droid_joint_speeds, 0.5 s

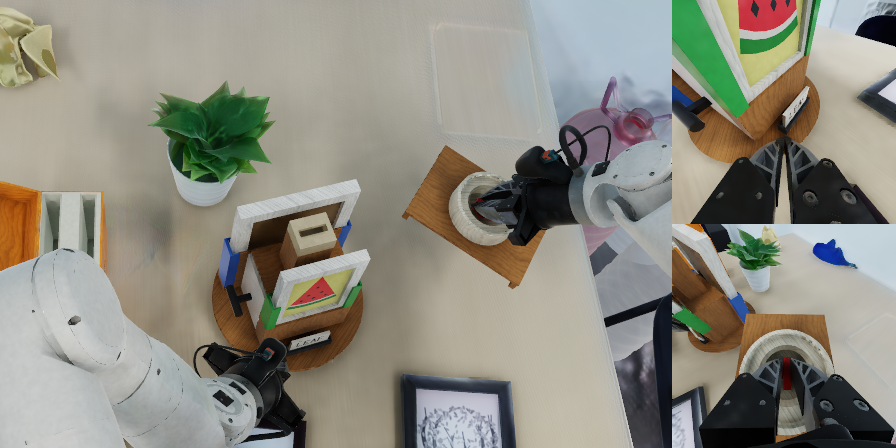R joints -153 45 116 -69 90 4 42, 555 -262 166, 35 52 -78, 83 -56 -1, 8. L joints 167 73 -112 -115 -111 -29 29, 385 20 31, 53 -48 -69, -66 -75 1, 0. Camera 11 193 1170, 45 -21 -87, -9 -98 19

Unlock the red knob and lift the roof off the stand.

[-0.35, -0.05, -0.26, 0.17, 0.30, -0.18, -0.34, 1.00, 0.00, 0.00, 0.00, 0.00, 0.00, 0.00, 0.00, 1.00]
